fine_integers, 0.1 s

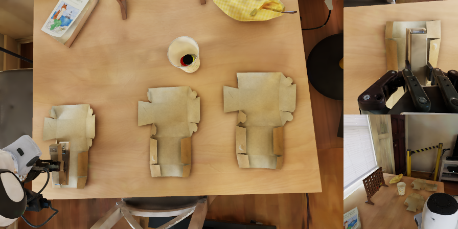R 402 349 76, 0 0 -100, -2 100 0, 30. Camera 459 -200 848, 12 24 -96, 2 -97 -24
40204,34926,7598,332,-31379,-51,2960

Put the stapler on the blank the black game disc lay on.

40257,34906,7372,387,-31356,-20,7
